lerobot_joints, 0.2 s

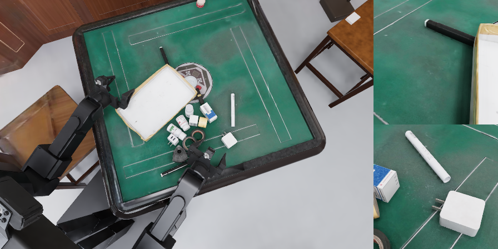R joints 2 4 1 -108 -4 1 43, 445 -201 103, 89 5 -45, 6 -100 1, 92. L joints -4 -4 1 106 6 1 -33, 443 234 98, 93 1 -36, 3 -100 3, 99. Camera 292 -211 926, 20 16 -97, 60 -80 -1
{"right_j1.pos": 2.1, "right_j2.pos": 3.7, "right_j3.pos": 0.7, "right_j4.pos": -107.7, "right_j5.pos": -3.6, "right_j6.pos": 1.1, "right_j7.pos": 42.6, "right_grip.pos": 92, "left_j1.pos": -3.9, "left_j2.pos": -4.3, "left_j3.pos": 1.3, "left_j4.pos": 105.7, "left_j5.pos": 5.8, "left_j6.pos": 1.2, "left_j7.pos": -33.0, "left_grip.pos": 99}

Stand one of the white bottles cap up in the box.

{"right_j1.pos": -1.6, "right_j2.pos": 3.0, "right_j3.pos": 3.7, "right_j4.pos": -110.0, "right_j5.pos": -3.8, "right_j6.pos": 2.8, "right_j7.pos": 49.5, "right_grip.pos": 83, "left_j1.pos": -4.1, "left_j2.pos": -4.2, "left_j3.pos": 1.2, "left_j4.pos": 105.5, "left_j5.pos": 5.7, "left_j6.pos": 1.2, "left_j7.pos": -32.6, "left_grip.pos": 99}
